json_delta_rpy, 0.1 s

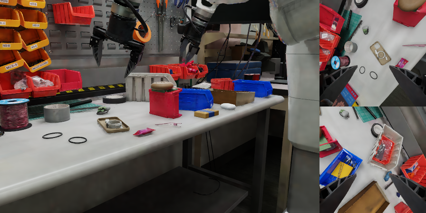R 546 -177 204, 43 4 -90, 74 -59 33, 83. L 473 311 186, 38 -4 -92, -84 -44 -32, 82. Camera -127 840 239, 61 -76 -20, -78 -63 0

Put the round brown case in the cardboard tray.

{"right": {"position": {"x": -5.2, "y": 8.2, "z": -0.7}, "rotation": {"roll": -0.8, "pitch": 3.0, "yaw": 2.5}}, "left": {"position": {"x": -6.8, "y": 0.5, "z": -2.6}, "rotation": {"roll": 1.1, "pitch": 2.9, "yaw": -2.5}}}
